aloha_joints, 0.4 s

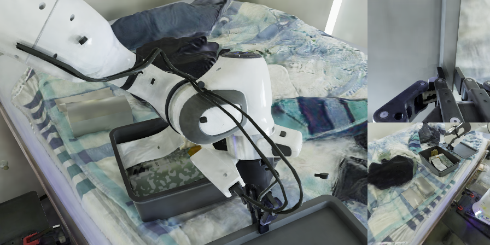R joints -2 13 -21 -115 -19 133 -1, 553 -295 100, -3 -35 -94, 18 92 -35, 18. Camera 216 -528 672, 42 65 -63, 84 -55 0
[-0.042, 0.227, -0.367, -2.002, -0.339, 2.328, -0.011, 0.20]

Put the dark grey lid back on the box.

[-0.049, 0.222, -0.356, -1.985, -0.330, 2.301, -0.024, 0.00]
